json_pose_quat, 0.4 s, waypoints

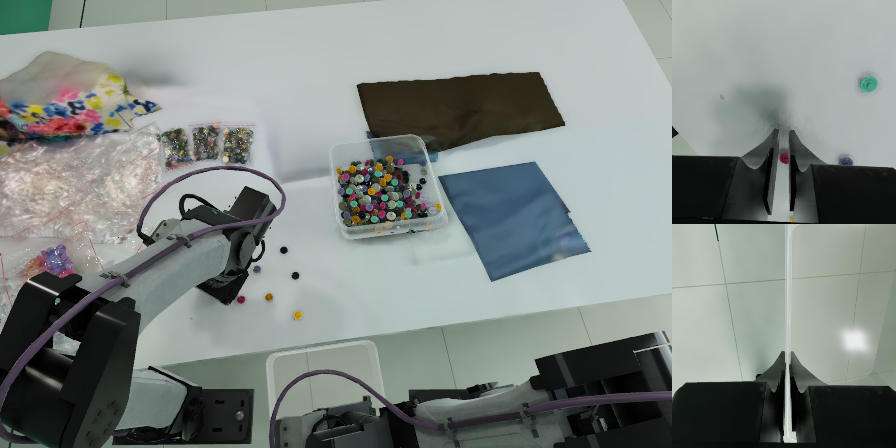R -4 -16 254, 14 47 -87, 97 9 21, 2. L 201 191 305, 10 43 -90, 91 -41 -9, 9. Camera -22 6 1080, 41 -1 -91, 0 -100 2
{"right": {"position": [-0.004, -0.016, 0.254], "rotation": [0.105, -0.635, -0.729, -0.233], "gripper": 0.002}, "left": {"position": [0.201, 0.191, 0.305], "rotation": [0.158, -0.823, -0.520, -0.163], "gripper": 0.009}}

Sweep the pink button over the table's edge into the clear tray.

{"right": {"position": [0.000, -0.016, 0.253], "rotation": [0.099, -0.636, -0.730, -0.230], "gripper": 0.000}, "left": {"position": [0.195, 0.173, 0.301], "rotation": [0.118, -0.836, -0.524, -0.110], "gripper": 0.010}}
